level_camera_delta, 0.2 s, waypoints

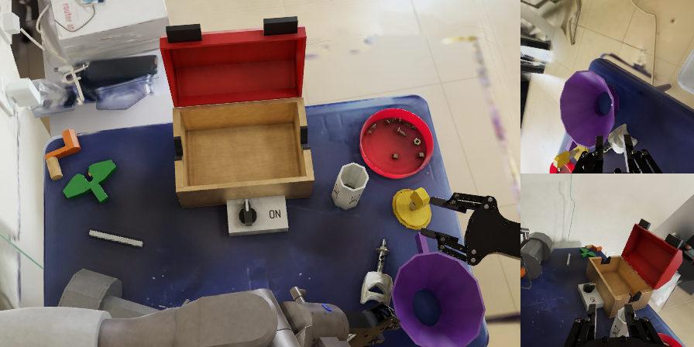R 230 752 228, -91 20 36, 32 -19 93, 35. L 173 851 97, 63 77 9, -65 58 -50, 23. Camera 988, 0 93 36, 100 0 0

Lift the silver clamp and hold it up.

R496508505504491494502 L479474499501499500501
